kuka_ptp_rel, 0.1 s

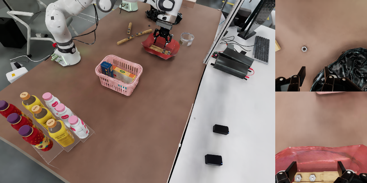R joints 44 59 -12 -47 -7 89 133, 597 -140 134, -4 -41 -91, -100 8 1, 84. L joints 88 41 -114 -158 51 128 80, 321 346 142, 3 0 -100, -53 85 -2, 44. Camera 847 -1137 852, -22 55 -80, 89 45 6

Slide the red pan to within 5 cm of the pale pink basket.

R: PTP_REL {A1 -0.01, A2 0.06, A3 0.00, A4 0.10, A5 0.00, A6 -0.04, A7 0.00}
R: GRIP(84.7)
L: PTP_REL {A1 3.66, A2 -0.29, A3 -0.25, A4 0.32, A5 -0.08, A6 -0.06, A7 -6.63}
L: GRIP(43.9)
